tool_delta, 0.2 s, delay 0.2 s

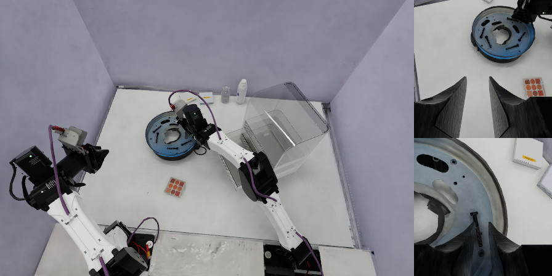R -84 859 603, -45 52 73, 73 -26 63, 16. L -338 655 352, 37 30 88, 93 -2 -38, 28. Camera 943, 1 86 52, 100 -1 0

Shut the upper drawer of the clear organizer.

R536499419518499477499 L500500500500500500501
